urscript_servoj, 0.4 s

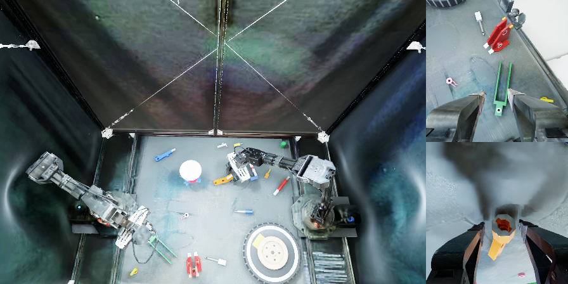R joints -35 21 16 21 49 105, 188 -79 20, -17 22 -96, -88 -47 4, 41. L joints -31 -43 43 1 57 -2, -120 251 222, -27 -47 -84, -87 50 0, 27. Camera -213 27 1238, 44 -1 -90, 1 -100 2
servoj([-0.6145, 0.3605, 0.2738, 0.3610, 0.8521, 1.8399]) # right
rq_move(92) # right
servoj([-0.5326, -0.7455, 0.7465, 0.0251, 0.9957, -0.0270]) # left
rq_move(147) # left

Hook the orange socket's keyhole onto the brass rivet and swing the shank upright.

servoj([-0.6090, 0.3578, 0.2785, 0.3616, 0.8515, 1.8314]) # right
rq_move(91) # right
servoj([-0.5326, -0.7455, 0.7465, 0.0251, 0.9946, -0.0270]) # left
